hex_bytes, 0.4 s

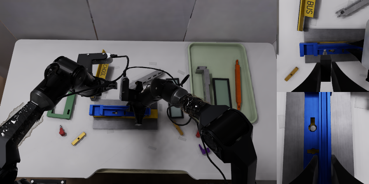R -28 869 281, -51 86 0, 2 1 100, 14. L -129 711 287, 13 98 17, 99 -13 0, 12. Camera 929, 1 93 37, 100 -1 0

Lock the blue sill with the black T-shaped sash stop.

7D4805848800800800FFF800800800800800800FFF
